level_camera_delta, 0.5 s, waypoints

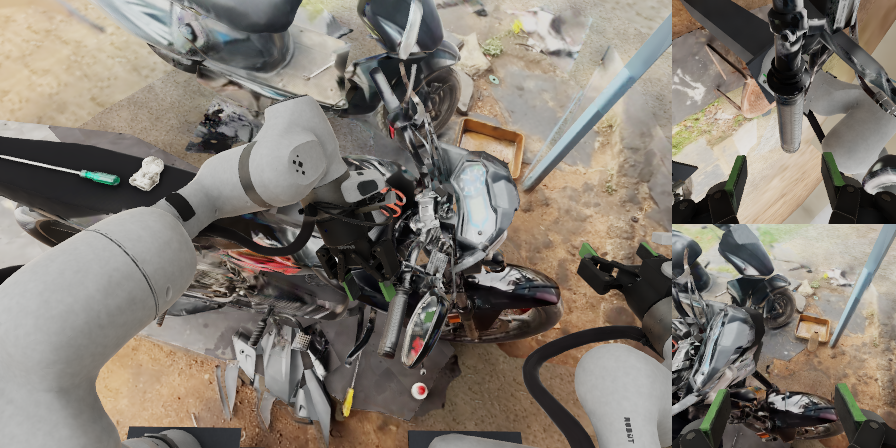R 455 729 290, -2 56 83, 100 2 1, 91. L 60 775 222, 38 65 -66, 75 -63 -19, 70. Camera 1915, 0 91 41, 100 0 0

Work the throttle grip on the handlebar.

L490472530498500498499
